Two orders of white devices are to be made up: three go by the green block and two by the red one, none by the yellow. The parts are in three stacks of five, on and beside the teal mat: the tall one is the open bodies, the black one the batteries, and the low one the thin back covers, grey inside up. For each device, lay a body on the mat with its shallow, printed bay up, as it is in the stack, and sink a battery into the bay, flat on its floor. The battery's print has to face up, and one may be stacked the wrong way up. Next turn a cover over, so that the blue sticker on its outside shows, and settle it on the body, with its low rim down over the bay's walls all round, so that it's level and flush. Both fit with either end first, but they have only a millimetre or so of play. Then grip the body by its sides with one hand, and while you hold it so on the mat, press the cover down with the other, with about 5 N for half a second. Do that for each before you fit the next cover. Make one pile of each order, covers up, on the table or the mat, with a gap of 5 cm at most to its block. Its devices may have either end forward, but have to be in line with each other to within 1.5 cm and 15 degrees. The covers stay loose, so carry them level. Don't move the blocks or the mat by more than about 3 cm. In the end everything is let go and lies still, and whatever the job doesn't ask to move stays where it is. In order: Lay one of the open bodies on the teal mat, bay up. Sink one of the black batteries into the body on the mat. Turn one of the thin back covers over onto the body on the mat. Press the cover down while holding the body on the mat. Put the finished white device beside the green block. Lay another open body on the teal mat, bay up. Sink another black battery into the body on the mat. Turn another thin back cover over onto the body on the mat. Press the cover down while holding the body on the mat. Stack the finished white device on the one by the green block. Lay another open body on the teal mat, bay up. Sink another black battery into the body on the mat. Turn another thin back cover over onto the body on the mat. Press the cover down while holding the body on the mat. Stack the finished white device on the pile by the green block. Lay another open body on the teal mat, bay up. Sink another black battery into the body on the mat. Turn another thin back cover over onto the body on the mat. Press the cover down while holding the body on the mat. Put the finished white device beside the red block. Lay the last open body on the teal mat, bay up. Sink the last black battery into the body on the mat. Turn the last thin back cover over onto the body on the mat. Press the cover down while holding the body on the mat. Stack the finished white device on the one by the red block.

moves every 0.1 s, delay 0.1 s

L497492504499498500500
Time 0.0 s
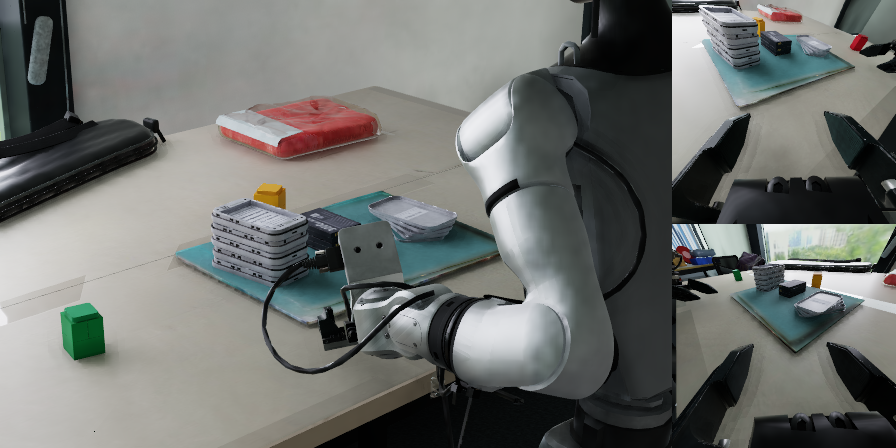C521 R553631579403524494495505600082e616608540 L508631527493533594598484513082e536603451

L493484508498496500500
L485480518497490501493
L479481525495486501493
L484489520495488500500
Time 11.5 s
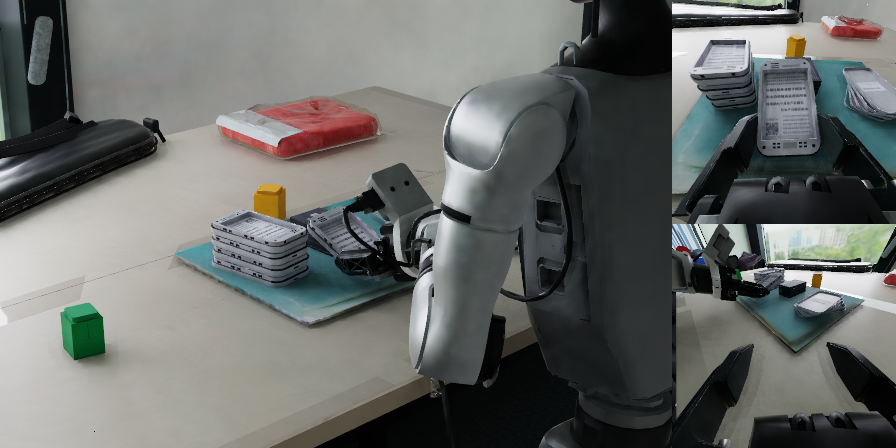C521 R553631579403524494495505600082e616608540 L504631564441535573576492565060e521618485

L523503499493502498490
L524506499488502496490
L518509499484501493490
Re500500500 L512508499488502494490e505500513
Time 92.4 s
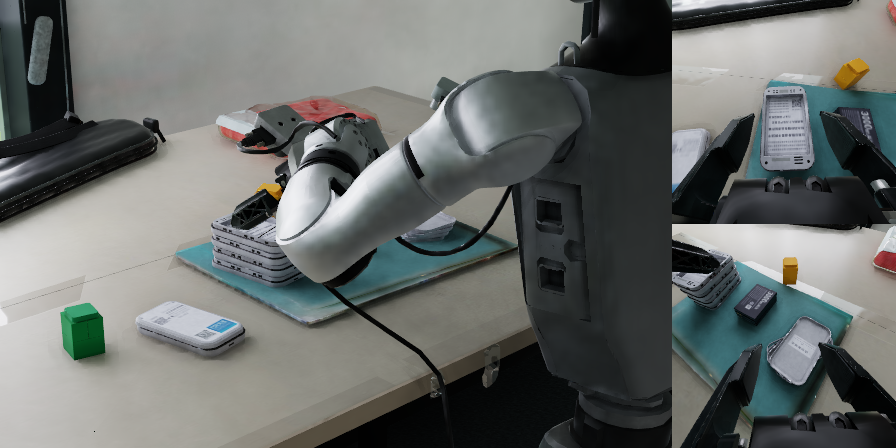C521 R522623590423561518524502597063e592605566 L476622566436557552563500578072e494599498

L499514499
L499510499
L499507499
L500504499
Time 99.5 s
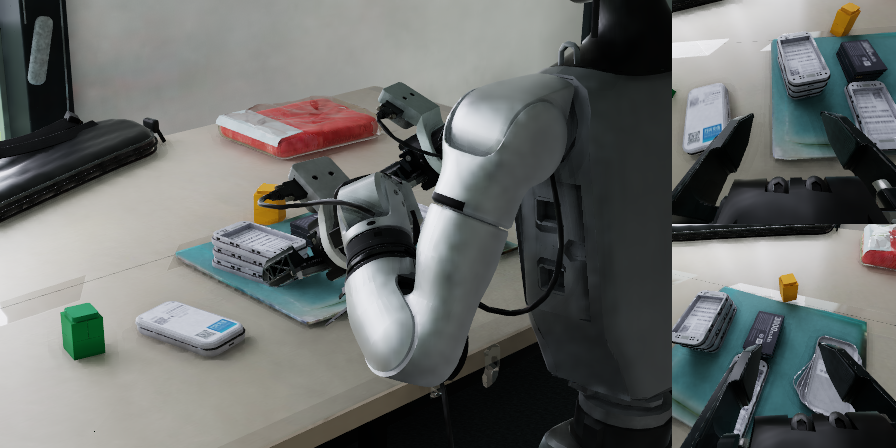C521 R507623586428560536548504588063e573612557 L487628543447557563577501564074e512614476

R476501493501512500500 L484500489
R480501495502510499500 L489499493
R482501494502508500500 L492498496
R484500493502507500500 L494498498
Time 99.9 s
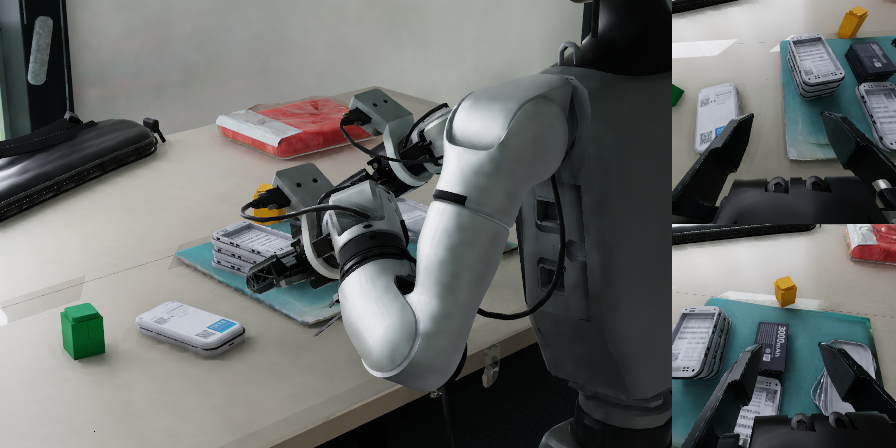C521 R500624585438561549563502578063e563611550 L483628540447555564577499564074e511611471

R486499494502505500500 L495499498
R490498495e495497501 L495499498e497497497
R491498495501501501500 L495499497
R490498491e498498502 L498499498e498498497
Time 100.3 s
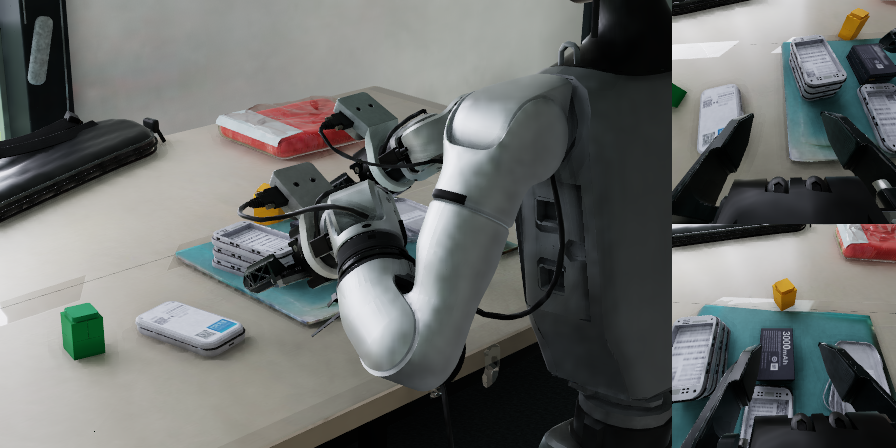C521 R497625586443560555569500572063e560610548 L482627540446554564576500565074e511611470

R491500492500500501500 L500500499
R491498491e498498500 Le499499499
R491499492501500501500
R489501491501500501500
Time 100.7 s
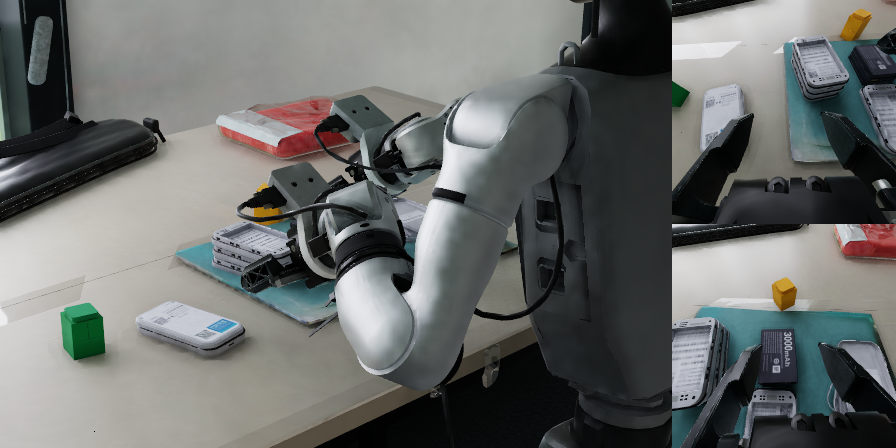C521 R496626585444561557571500570063e559610549 L482627540446555564576500565074e511611470

R491500493e497498499 Le499499499
R491499493
R493498494
R494498494
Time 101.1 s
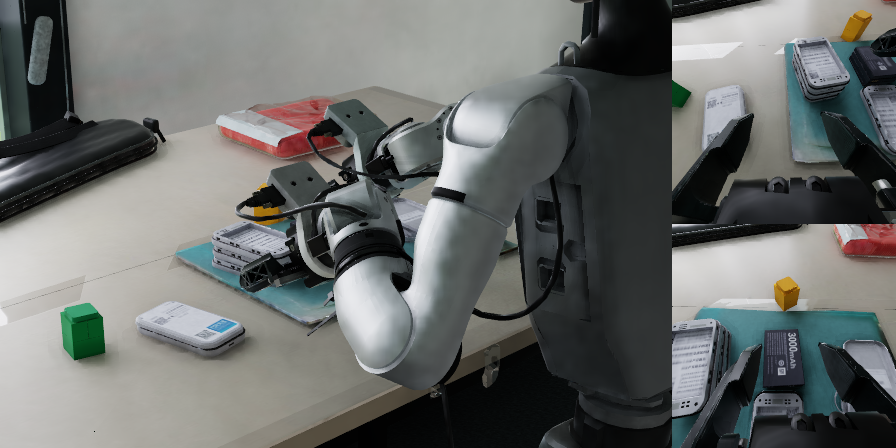C521 R495627585445560558573500569063e559610549 L482627539445554564576500565074e510610470

R495497494
R495497494
R495497494
R495497494
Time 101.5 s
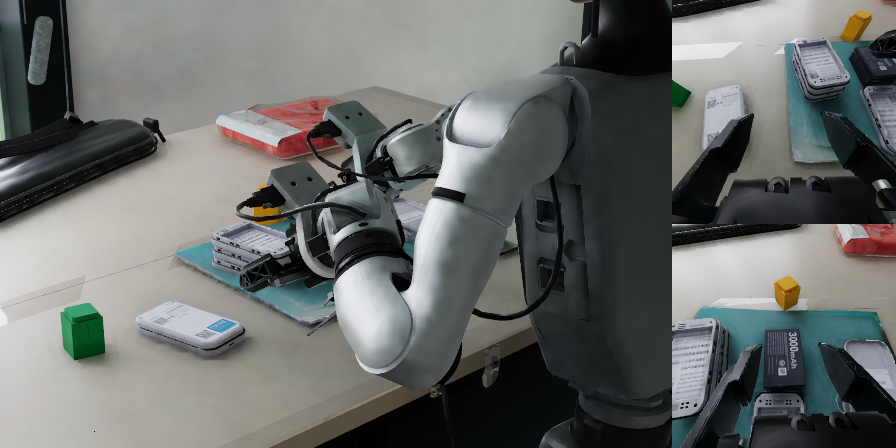C521 R495627585445560558573500569063e559610549 L482627539445554564576500565074e510610470

R496497495
R497497496
R498498498
R499499499
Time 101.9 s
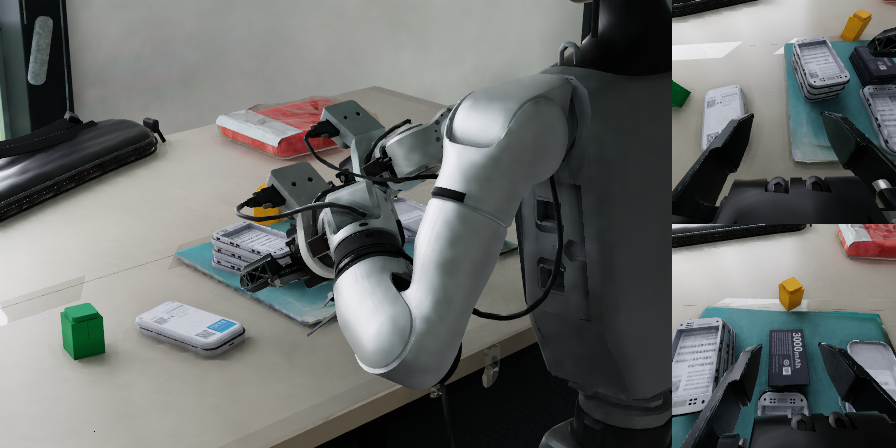C521 R494626584444560557572500570063e559609549 L482627539446555564576500565074e510610470

hold
hold
R500505499
R500511497
R501515498500499500500
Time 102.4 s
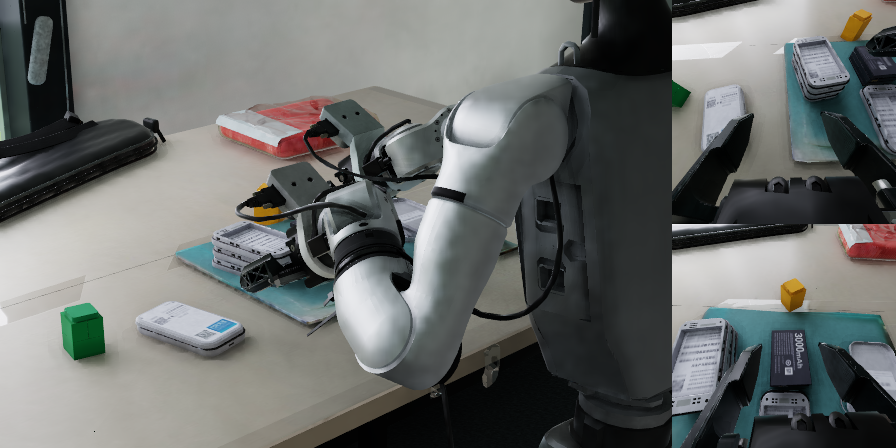C521 R493626583443559557571500570063e559609549 L482627539446555564576500565074e510610470

R502516500
R502510501
R502507502
R503505502
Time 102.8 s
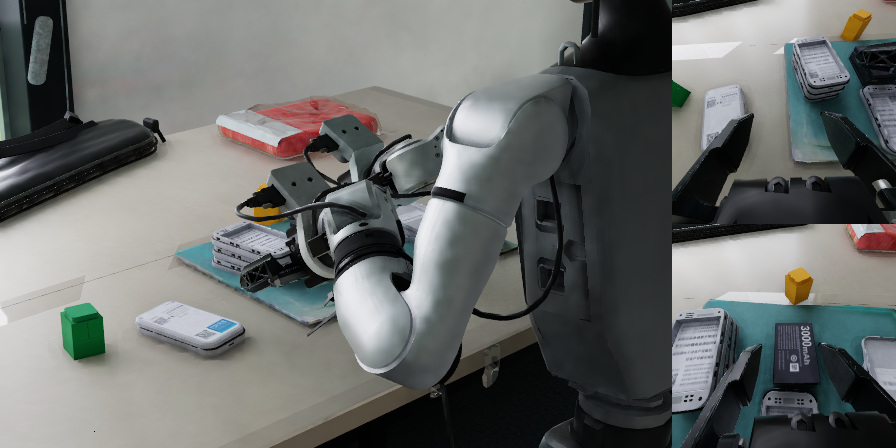C521 R493630582442559556570501572063e560611548 L482627539446555564576500565074e510610470

R503504502
R503503502
R503503503
R503503502
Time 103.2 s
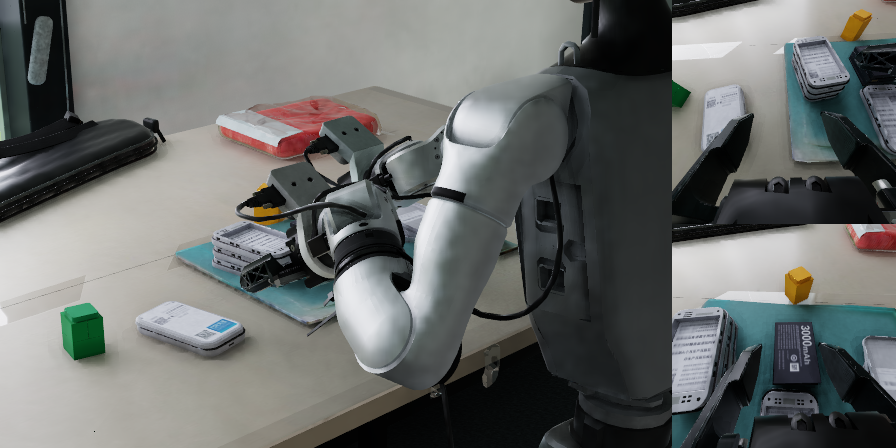C521 R493631582442559556570501571063e560611548 L482627539446555564576500565074e510610470

R502502501
R501501501500501500474
R500500501500500500474
R500500500500500500486
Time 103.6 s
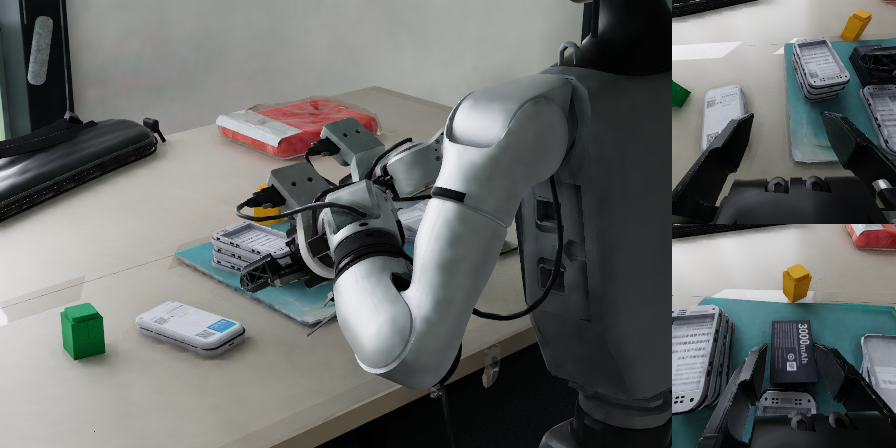C521 R493631582443559556570501571049e560611548 L482627539446555564576500565074e510610470

R500500499500500500491
R500500500500500500491
R500500500500500500491
R500497499
R500493500
R500494499e499498502 Le500500500
R503488494
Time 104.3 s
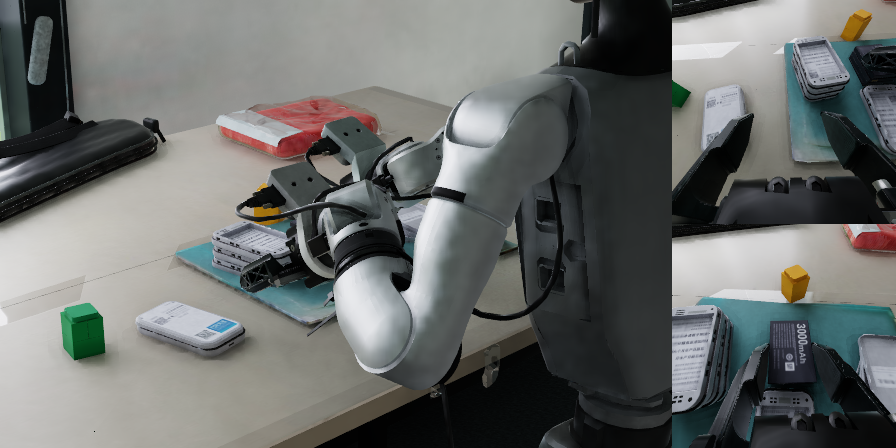C521 R494631583443560557571499571047e560611548 L482627539446555564576500565074e510610470

R503489494e501500500 Le500500500
R501492495e501500503 Le500500500
R505491492500500500490
R504491493e501500501 Le500500500
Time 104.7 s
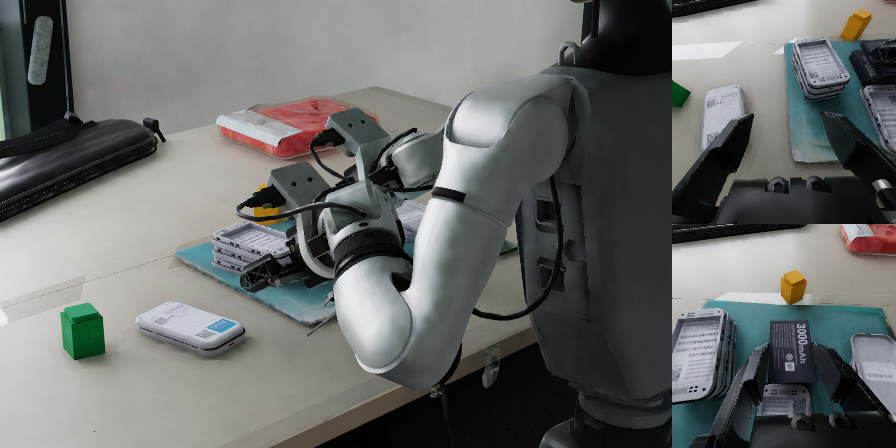C521 R495628582444559558571499570047e561611548 L482627539446555564576500565074e510610470

R501493493e501500502 Le500500500
R510499486500500499490
R509498488e506505496 Le500500500
R515497481500501501490
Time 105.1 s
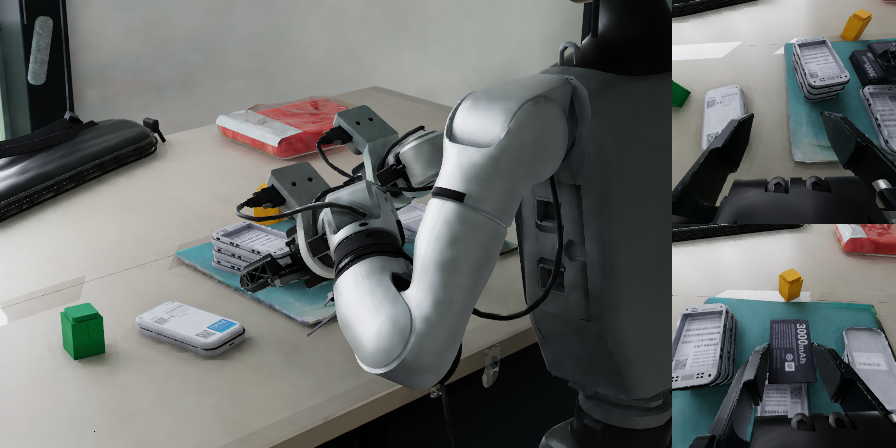C521 R498627579445560558572499569047e562612548 L482627539446555564576500565074e510610470

R510497486e507505495 Le500500500
R512497484500501500490
R505496490e504502498 Le500500500
R509501485
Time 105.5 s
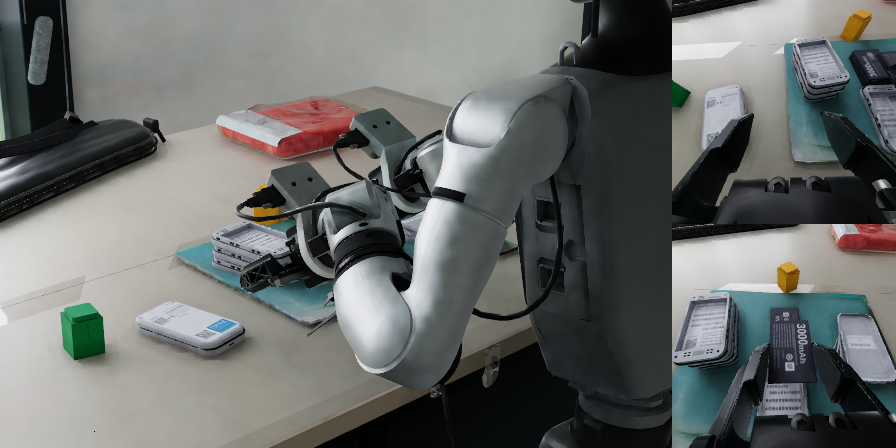C521 R502626574446559560573498568047e565614545 L482627539446555564576500565074e510610470

R505502489e506504497 Le500500500
R507502486500501501490
R507502485
R506502489e506504494 Le500500500
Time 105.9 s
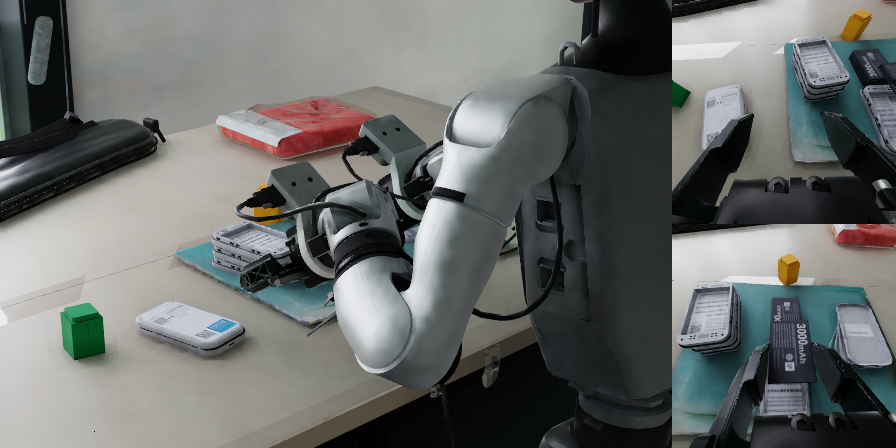C521 R505627570447560560574498568047e568616544 L482627539446555564576500565074e510610470

R504499491
R502499494e503501501 Le500500500
R504501492500501500490
R503502494
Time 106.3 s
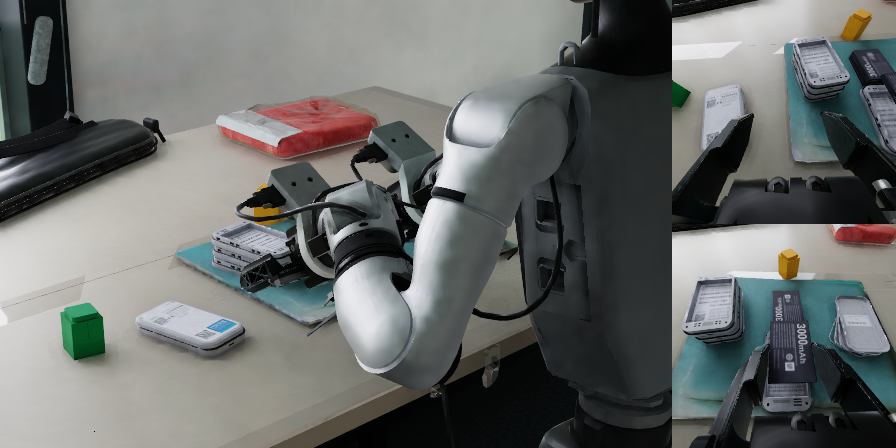C521 R507628567447559561574497567047e570617542 L482627539446555564576500565074e510610470

R501501495e502500501 Le500500500
R501502495
R500502496e502500502 Le500500500
R501504496
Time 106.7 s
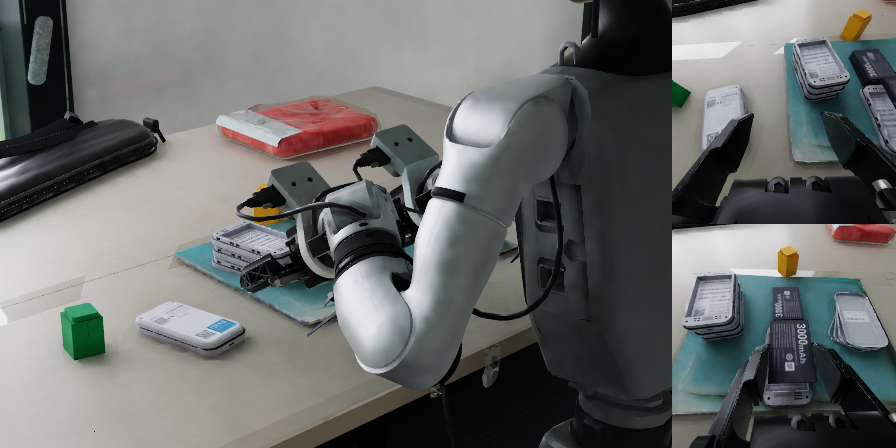C521 R508628566448559562575497566047e570617543 L482627539446555564576500565074e510610470

R502507496
R501506497e503501498 Le500500500
R501505497
R501504498e502501500 Le500500500
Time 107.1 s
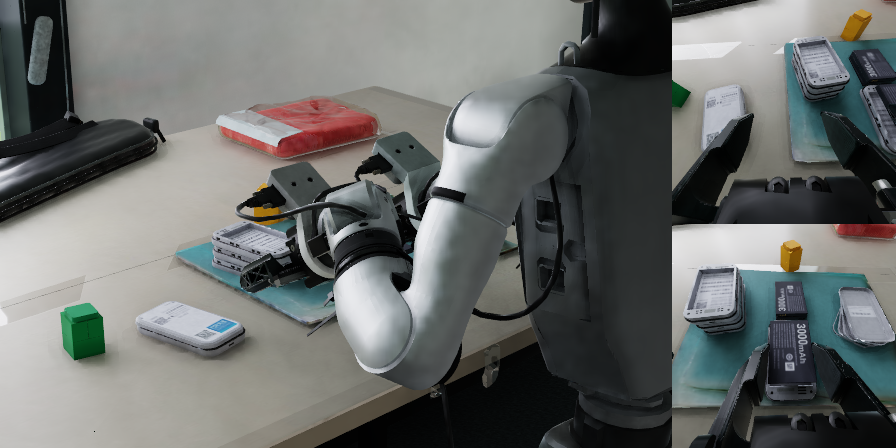C521 R508630565447559561574497567047e572617542 L482627539446555564576500565074e510610470

R502505497
R502505498
R501503498
R501502500
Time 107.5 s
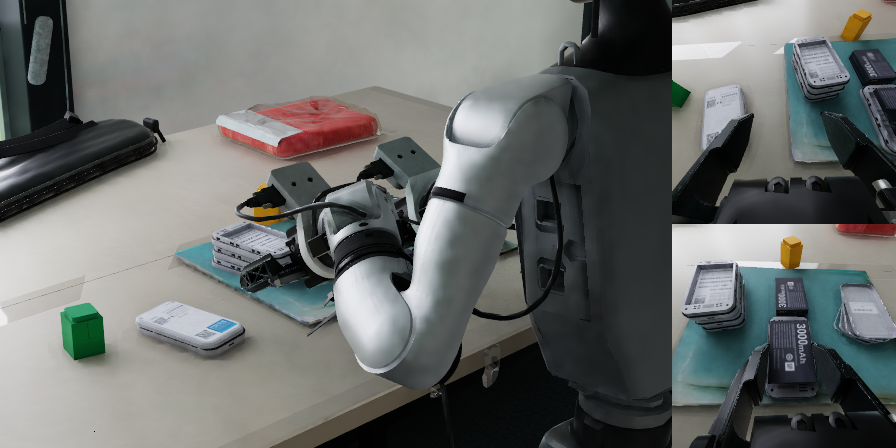C521 R509631564447559561574497567047e572618542 L482627539446555564576500565074e510610470

hold
hold
R501504501501501499490
R501507501
R501507502501501499490
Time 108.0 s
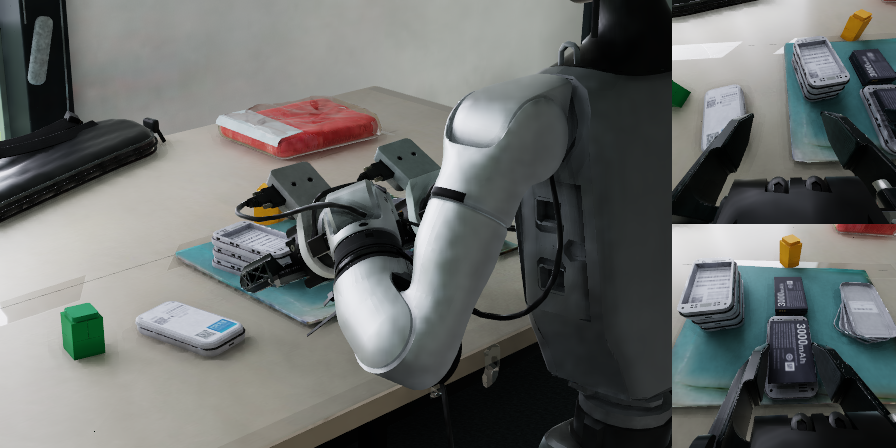C521 R509632564448559561575497567047e573618542 L482627539446555564576500565074e510610470

R501505501
R500502501
R500501500
Re499500499 Le500500500
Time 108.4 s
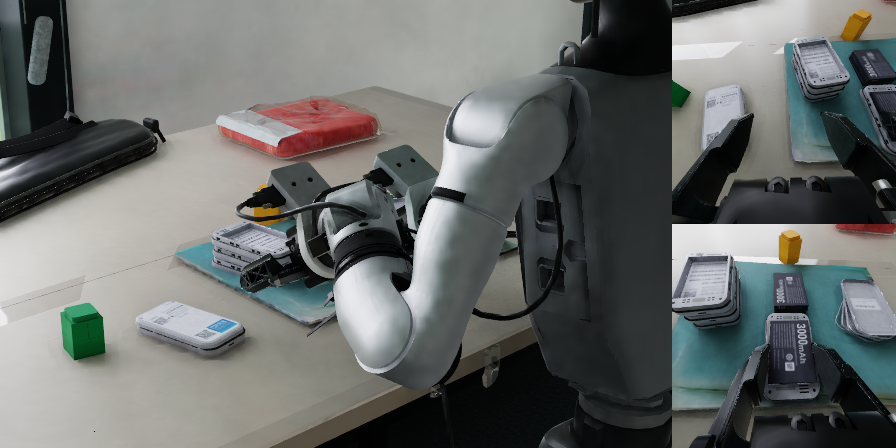C521 R509633564448559562575496566047e573618542 L482627539446555564576500565074e510610470

R499501500
R499501499
R498500498
R499500498499500501490
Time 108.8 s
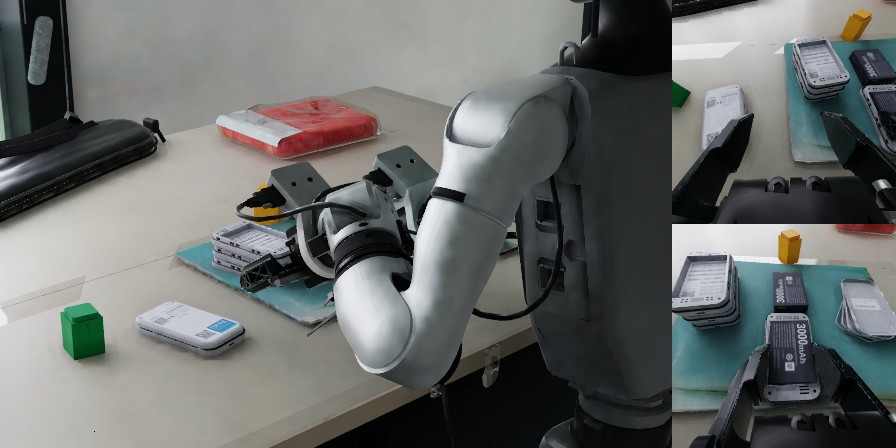C521 R509633564449559562575496566047e573618542 L482627539446555564576500565074e510610470

R499501498498500502490
R500501499498500503490
R500502500498500503490
hold
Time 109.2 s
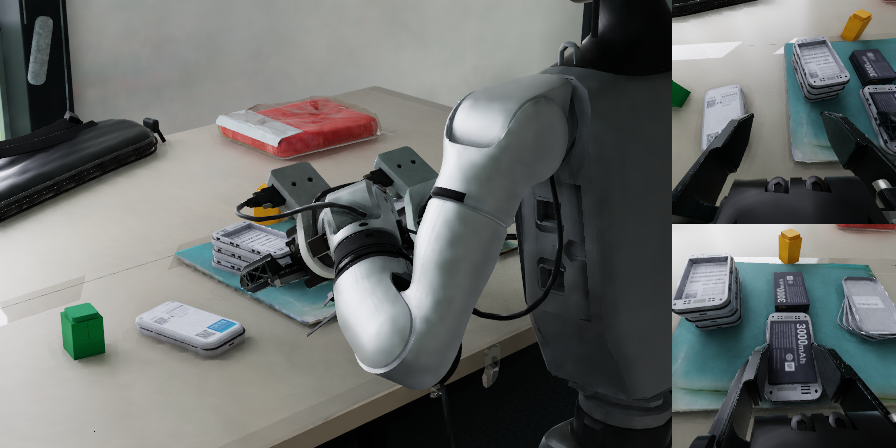C521 R509633564447559562575499566047e573618542 L482627539446555564576500565074e510610470

hold
hold
hold
R501500500499500499514
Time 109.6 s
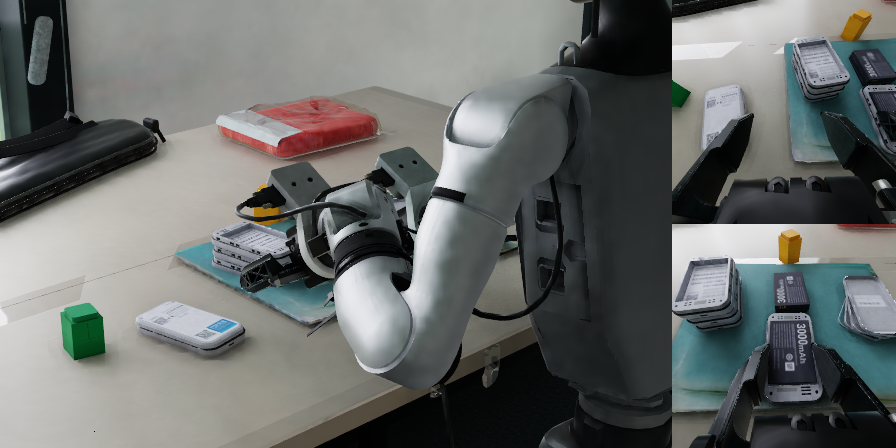C521 R508634564447558561575500566047e574618542 L482627539446555564576500565074e510610470

R501500500499500499511
R501499499499500499507
R500496500
R500496500e499500500 Le500500500
